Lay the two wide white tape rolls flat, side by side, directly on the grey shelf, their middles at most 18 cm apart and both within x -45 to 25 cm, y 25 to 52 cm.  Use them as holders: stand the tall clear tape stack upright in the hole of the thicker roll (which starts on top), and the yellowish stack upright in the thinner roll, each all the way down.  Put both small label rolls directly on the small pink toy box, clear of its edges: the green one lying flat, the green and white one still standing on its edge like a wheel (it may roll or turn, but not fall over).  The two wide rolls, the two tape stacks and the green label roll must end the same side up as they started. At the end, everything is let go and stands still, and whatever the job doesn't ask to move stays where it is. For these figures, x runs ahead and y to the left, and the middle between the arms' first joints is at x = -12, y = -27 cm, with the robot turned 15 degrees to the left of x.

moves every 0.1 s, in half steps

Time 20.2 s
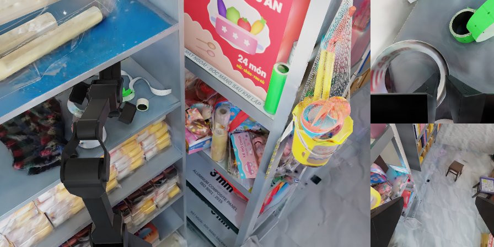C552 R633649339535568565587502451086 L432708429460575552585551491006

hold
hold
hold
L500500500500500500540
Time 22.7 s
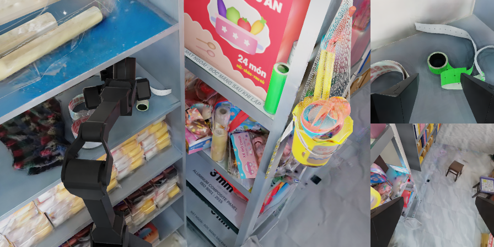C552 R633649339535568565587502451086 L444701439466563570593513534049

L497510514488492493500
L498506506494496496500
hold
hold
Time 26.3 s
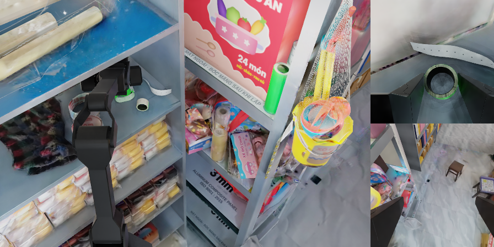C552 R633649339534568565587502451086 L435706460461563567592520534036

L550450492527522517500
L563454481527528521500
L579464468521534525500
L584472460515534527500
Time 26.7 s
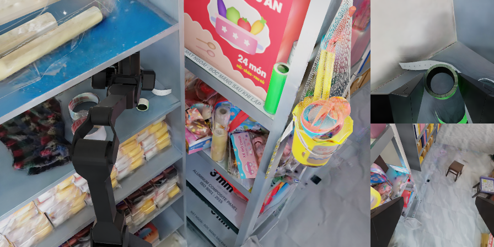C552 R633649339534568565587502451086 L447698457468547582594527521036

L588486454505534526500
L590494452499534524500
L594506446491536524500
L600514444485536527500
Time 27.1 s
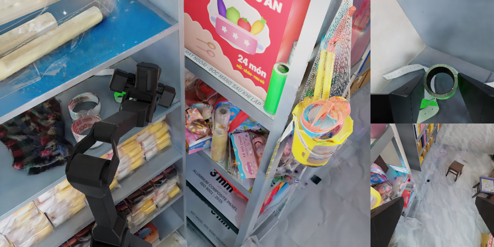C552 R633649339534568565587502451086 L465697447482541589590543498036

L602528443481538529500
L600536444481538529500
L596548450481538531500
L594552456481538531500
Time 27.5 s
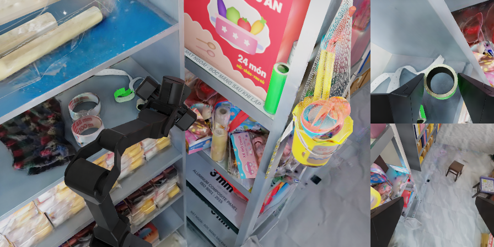C552 R633649339534568565587502451086 L487704434499552585573559465036

L587562470483536529500
L581568480487532529500
L574578499489530529500
L573586511489528529500
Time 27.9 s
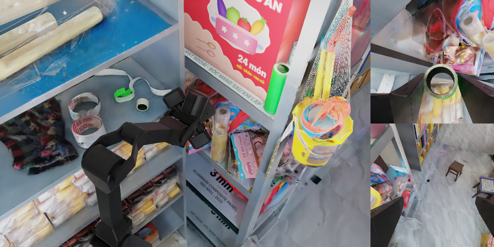C552 R633649339534568565587502451086 L503719431507561579549567445036

L565590523491528528500
L563594527493528528500
L554592534493528524500
L544588538493526522500
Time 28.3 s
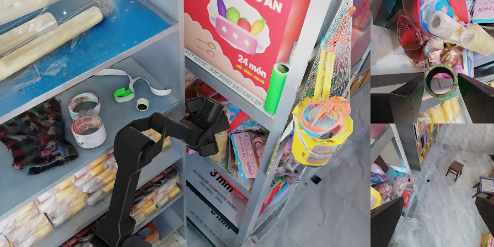C552 R633649339534568565587502451086 L513736435510566575527570434036

L526586545491522518500
L514588551491518514500
L500584554490510506500
L490582552488502503500
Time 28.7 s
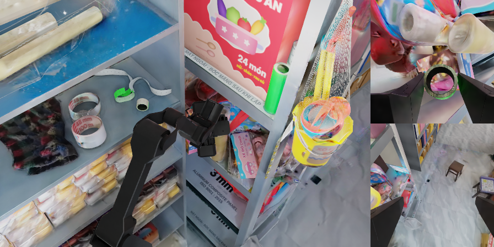C552 R633649339534568565587502451086 L516753444513572568511567427036

L484582549486490495500
L482584545486482491500
L484572535489478486500
L487558527491478486500
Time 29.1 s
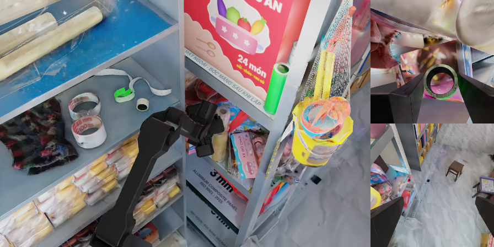C552 R633649339534568565587502451086 L513771454509578562525559423036

L491542518495480488500
L493530514496484490500
L494522508498488492500
L496516506498490494500
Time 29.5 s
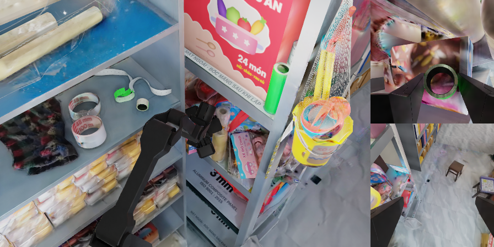C552 R633649339534568565587502451086 L512777456508579561537555425036

L494512506498492496500
L496508506
L498506502
hold
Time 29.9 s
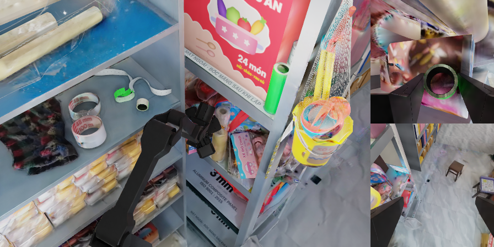C552 R633649339534568565587502451086 L511778457507579561540554426036

hold
hold
L498500500500498500514
L498500500500498500510
L500500500500500500505
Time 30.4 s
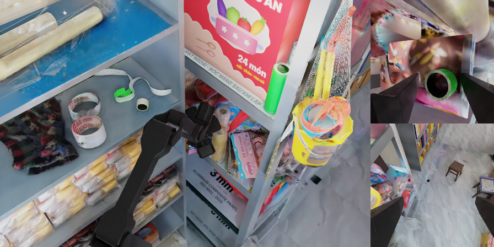C552 R633649339534568565587502451086 L511778457507579561540554426045

hold
hold
hold
hold
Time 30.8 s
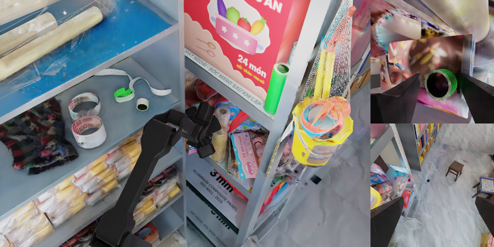C552 R633649339534568565587502451086 L511778457507579561540554426045

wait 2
L500488494500504502500
L499476488498510506500
L511464473498518508500
L522458461496524510500
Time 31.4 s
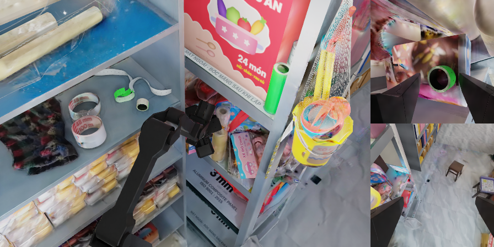C552 R633649339534568565587502451086 L512773453509580560532555422045

L534466444500520506526
L537476436504512502526
L531490435510496490513
L525494439513486481500
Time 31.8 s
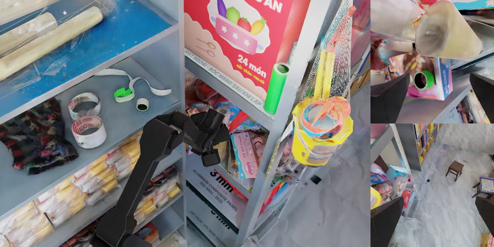C552 R633649339534568565587502451086 L518768442513578561526557422071

L516502451517478473500
L510506462517476467500
L511506475516474461500
L511510479514474459500
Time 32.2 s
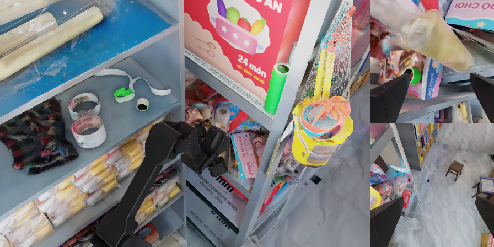C552 R633649339534568565587502451086 L521769435518565574555556437071

L511512487512476457500
L510512492512478457500
L510512500512482459500
L510514504510484462500
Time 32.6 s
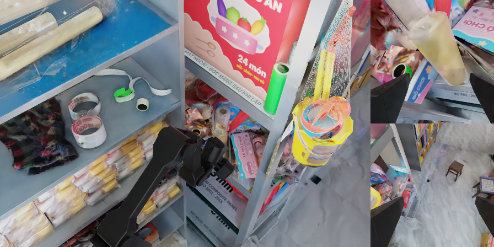C552 R633649339534568565587502451086 L523771434522554581575543450071

L510512506507488468500
L510508508507492472500
L506508506505494482500
L506506506503496486500
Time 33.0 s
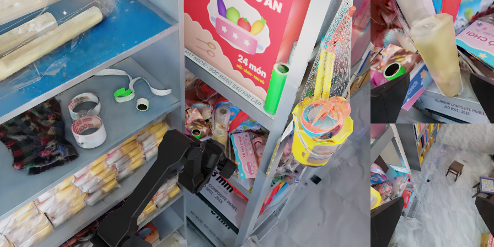C552 R633649339534568565587502451086 L526773435526545585586530458071

L502502504502498492500
hold
hold
hold
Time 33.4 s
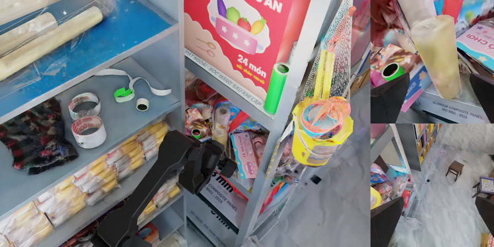C552 R633649339534568565587502451086 L526773436527544586587527459071

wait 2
L500502500502500494500
L504500498501498488500
L504502504505496478500
L506504508505496470500
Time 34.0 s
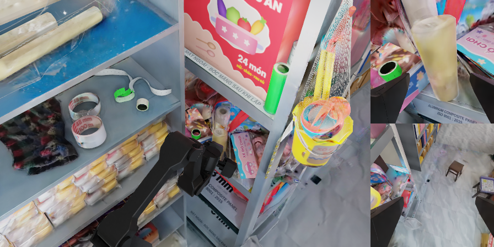C552 R633649339534568565587502451086 L527774436529539587590519461071

L515510527507500468500
L522514547507502472500
L522514547505502480500
L518510537501502486500
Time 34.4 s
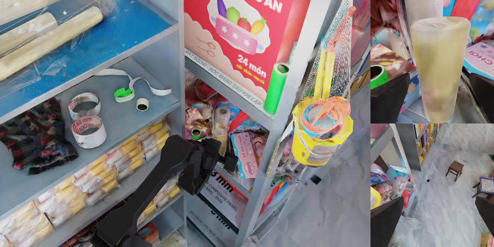C552 R633649339534568565587502451086 L530777444536530588592504461071

L513508523502502490500
L509506518502502494500
L502504510500500496492
L500500504500500498492
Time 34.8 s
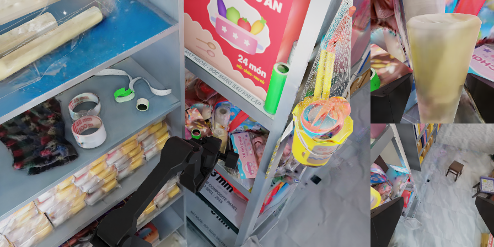C552 R633649339534568565587502451086 L532778447537529588592501461063

L500500500500500500485
L500500500500500500485
L500500500500500500485
L500500500500500500485
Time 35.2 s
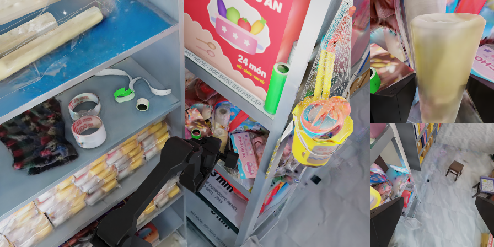C552 R633649339534568565587502451086 L532778447537529588592501461053

L500500500500500500485
L500498502500500500492
L500500500500500500492
L500500500500500500492
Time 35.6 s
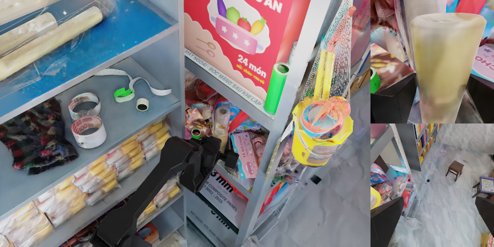C552 R633649339534568565587502451086 L532778447537529588592501461052

hold
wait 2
L494486494
L487472487502498500490
L477452477502496498490
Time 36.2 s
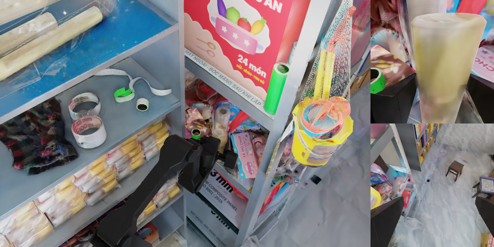C552 R633649339534568565587502451086 L530774445537529588592501461052

L471436473504494498490
L460418466504494496490
L456406462504494496490
L450398460504492496490
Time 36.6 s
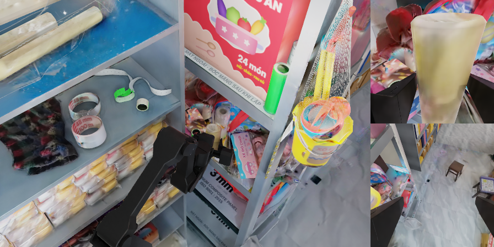C552 R633649339534568565587502451086 L523758438534526590594500465052

L448396460506492496490
L444398458504492496490
L444398458504492496490
L442398459504492496490
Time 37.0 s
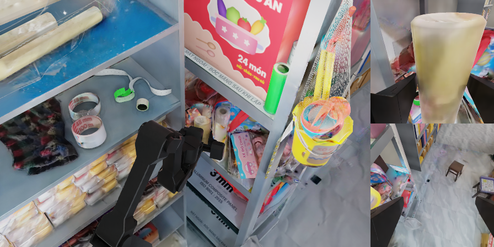C552 R633649339534568565587502451086 L513739431530522593595499469052

L442398459506490496490
L440398461506490494490
L438398461506488494490
L432396461506486494490
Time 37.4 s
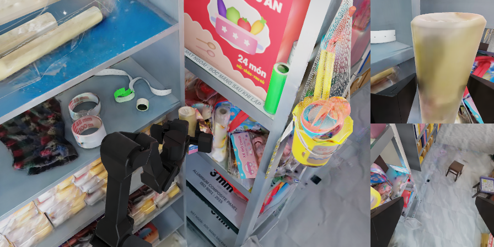C552 R633649339534568565587502451086 L500716423524517596597496477052

L430392459506486494490
L422394461506484496490
L420394463506482496490
L407400474508478496490
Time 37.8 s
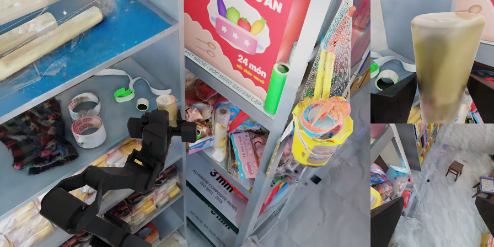C552 R633649339534568565587502451086 L487697416514512598599494486052

L397408483510478498490
L386424495512476501490
L378436505512474505490
L370448514512474507490
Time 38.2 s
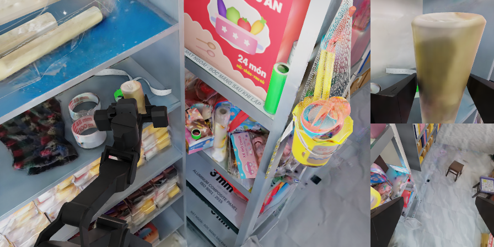C552 R633649339534568565587502451086 L464681416497505600600494503052

L369452516512474507490
L375464516510474508490
L383472515508474506490
L400488512504480506490
